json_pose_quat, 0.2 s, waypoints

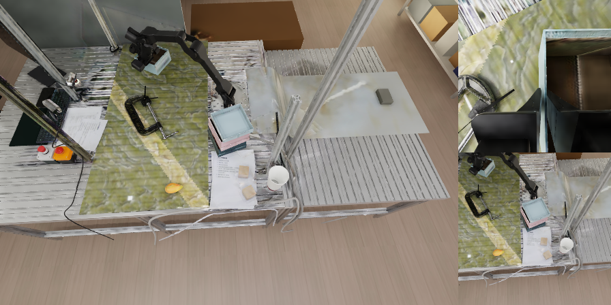R 487 -189 147, 38 -21 -90, -45 -89 2, 2. Camera 2 865 1084, 0 -45 -89, -100 0 0
{"arm": {"position": [0.487, -0.189, 0.147], "rotation": [0.061, 0.948, -0.223, 0.217], "gripper": 0.002}}

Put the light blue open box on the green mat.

{"arm": {"position": [0.453, -0.282, 0.119], "rotation": [0.078, 0.922, -0.319, 0.206], "gripper": 0.000}}
